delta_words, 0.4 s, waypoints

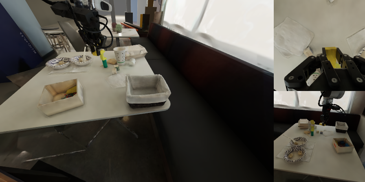R -211 177 472, -12 99 4, -94 -12 33, 29. Camera 329, 2 69 72, 100 -3 0

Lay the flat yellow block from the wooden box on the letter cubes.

R right 20 down 14 away 17 ccw 10 close 29
